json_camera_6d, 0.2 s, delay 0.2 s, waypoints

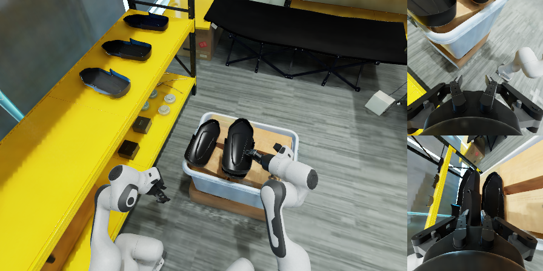R 220 92 1136, -51 -20 84, 65 55 52, 30. L -186 285 1201, 48 43 76, 41 67 -63, 59. Camera 1715, 0 -57 -82
{"right": {"position": [0.220, 0.092, 1.136], "rotation": [0.566, -0.811, 0.149, 0.650, 0.550, 0.524], "gripper": 0.030}, "left": {"position": [-0.186, 0.285, 1.201], "rotation": [0.777, -0.612, -0.148, 0.405, 0.665, -0.627], "gripper": 0.059}}

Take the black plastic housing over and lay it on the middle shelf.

{"right": {"position": [0.134, 0.066, 1.135], "rotation": [0.504, -0.841, 0.199, 0.615, 0.511, 0.601], "gripper": 0.000}, "left": {"position": [-0.162, 0.234, 1.111], "rotation": [0.442, -0.892, -0.092, 0.642, 0.386, -0.663], "gripper": 0.059}}
